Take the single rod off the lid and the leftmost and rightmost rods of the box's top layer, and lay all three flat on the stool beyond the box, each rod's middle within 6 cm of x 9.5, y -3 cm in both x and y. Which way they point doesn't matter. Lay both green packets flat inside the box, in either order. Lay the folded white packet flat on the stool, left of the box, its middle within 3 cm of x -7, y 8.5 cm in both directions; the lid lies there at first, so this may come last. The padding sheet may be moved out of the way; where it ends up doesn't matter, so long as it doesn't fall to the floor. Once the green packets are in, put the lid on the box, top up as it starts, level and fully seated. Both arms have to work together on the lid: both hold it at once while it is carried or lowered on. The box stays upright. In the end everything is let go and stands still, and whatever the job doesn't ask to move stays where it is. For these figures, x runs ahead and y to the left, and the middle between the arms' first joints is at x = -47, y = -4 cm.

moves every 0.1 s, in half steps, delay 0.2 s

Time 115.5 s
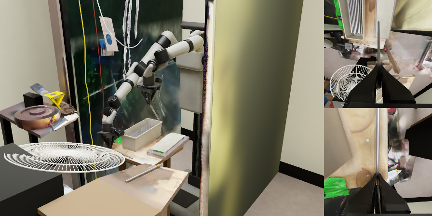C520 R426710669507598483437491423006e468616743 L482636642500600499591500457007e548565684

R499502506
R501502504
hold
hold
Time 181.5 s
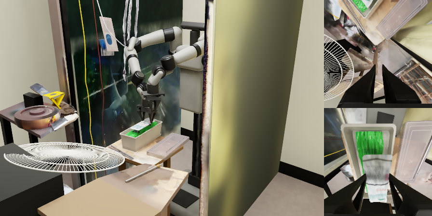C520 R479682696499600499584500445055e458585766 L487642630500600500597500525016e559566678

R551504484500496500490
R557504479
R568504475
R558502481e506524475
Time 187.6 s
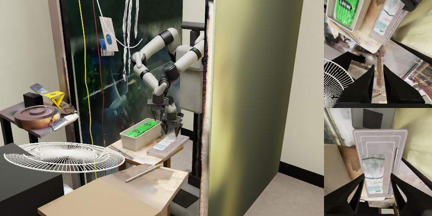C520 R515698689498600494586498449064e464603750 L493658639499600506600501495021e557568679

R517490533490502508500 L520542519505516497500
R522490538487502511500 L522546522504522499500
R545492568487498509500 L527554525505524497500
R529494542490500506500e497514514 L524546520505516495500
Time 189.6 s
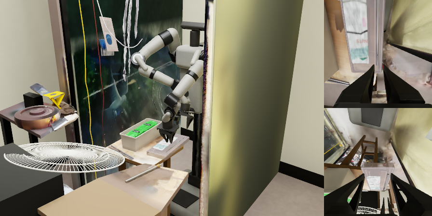C520 R529695708486595473586499449064e463606756 L508694653509598516587500450021e551587675

R497502505 L498510500
R497502503 L499506498
R499502504 L499504498
L500504500
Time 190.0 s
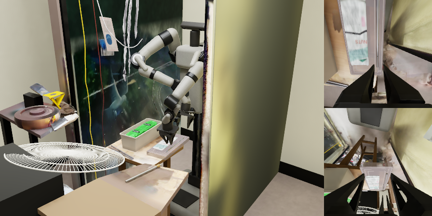C520 R529696709486596474586499449064e463606756 L508695653509598516586500450021e551588675

hold
hold
hold
hold
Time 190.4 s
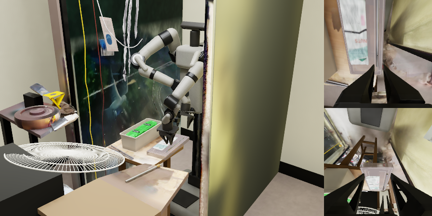C520 R529696709486596474586499449064e463606756 L507696653509598516586500450021e551589675

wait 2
L498516501
L495528503
L497532505500502500500
L495518505
L496512501
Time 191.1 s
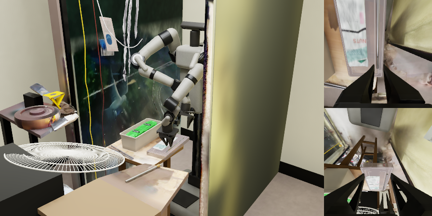C520 R529696709486596474586499449064e463606756 L507700653509598516586500449021e550591675

L496512499
L498516501
L497516503
L498514501
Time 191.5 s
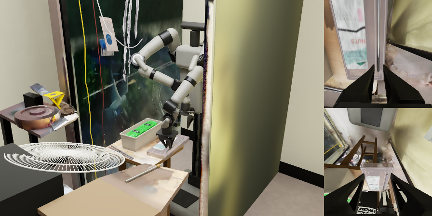C520 R529696709486596474586499449064e463606756 L507703653509598516586500449021e549593675

L498514500
L498512500
L498506501
hold
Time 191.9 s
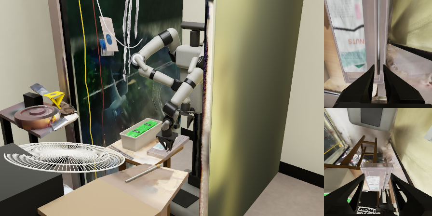C520 R529696709486596474586499449064e463606756 L507705653509598516586500449021e548595675

hold
hold
L498498500500500500479
L500498500500502500479
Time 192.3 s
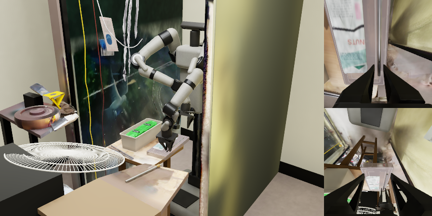C520 R529696709486596474586499449064e463606756 L506706653509598516586500449021e548596676

L500500500500502500491
L500500500500500500494
L500500500500500500494
L502500500500500500494
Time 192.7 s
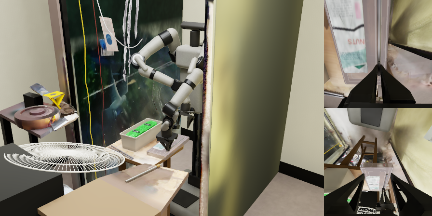C520 R529696709486596474586499449064e463606756 L506706653509598516586500449007e548595676

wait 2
L500488498
L500478500
L500466500
L501460496
L504474493
L503488497
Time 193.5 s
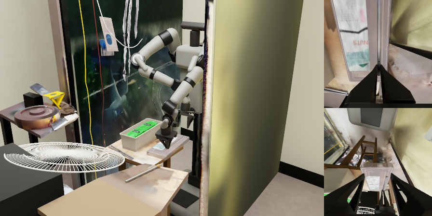C520 R529696709486596474586499449064e463606756 L505701654509598515585501448007e548593675

L504498501
L503500503
L504500501
L503500503
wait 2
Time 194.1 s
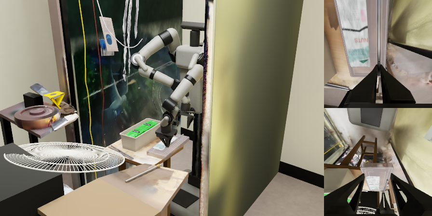C520 R529696709486596474586499449065e463606756 L505700653509599515586500448007e549591675

hold
hold
L500466500
L500434500
L492412490498494501494
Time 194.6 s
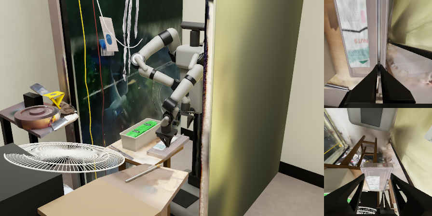C520 R529696709486596474586499449065e463606756 L506698654509598516586500448007e550589675

L491412486498490501494
L487450487500478500494
L481484485500466500494
L477504484500460500494
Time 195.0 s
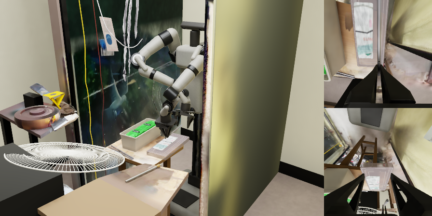C520 R529696709486596474586499449065e463606756 L504682653507598516589500455007e553581676

L477506484502460500494
L478504482500460502494
L474502481500458502494
L476502482500460502494
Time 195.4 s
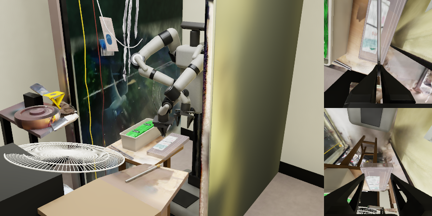C520 R529696709486596474586499449065e463606756 L499683649502599517598501482007e554580676

L472500487501462502494
L476504490501460502494
L474504488501460502494
L474502488502462500494
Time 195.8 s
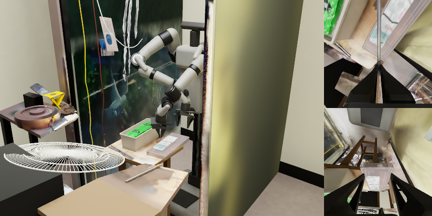C520 R529696709486596474586499449065e463606756 L494683645496599516599502512007e555580675

L472502487501460502494
L472504487500460502494
L471504491500462502494
L470502489500462502494
